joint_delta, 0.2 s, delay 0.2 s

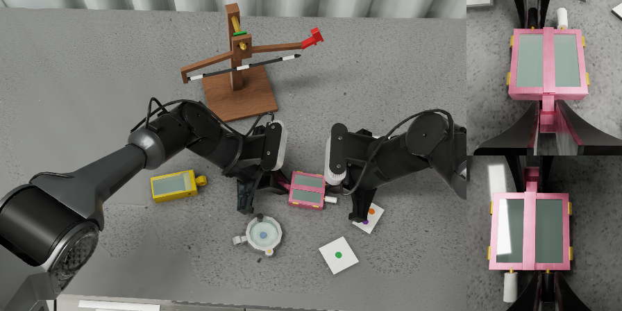R joints 9 97 -62 35 54 -90, 312 -133 27, 7 47 -88, 99 -13 1, 9. L joints -31 113 -79 -53 55 100, 312 -34 19, -9 -67 -74, -99 13 -1, 12. Camera -1 -5 715, 46 7 -88, 6 -100 -4

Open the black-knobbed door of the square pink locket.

R494500452482542528491 L499507513488487520488
